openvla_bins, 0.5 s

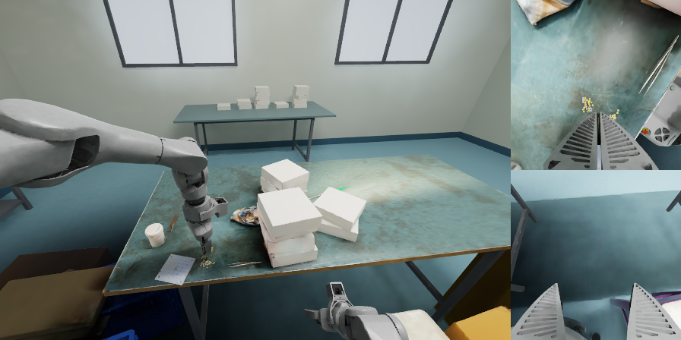R 253 532 769, -1 50 87, 100 -1 1, 119. L -175 295 740, 1 86 51, 59 41 -70, 2. Base. Camera 655, 0 -86 -50

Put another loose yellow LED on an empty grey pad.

128 128 128 128 128 128 253 107 141 112 124 88 104 0 128 128 128
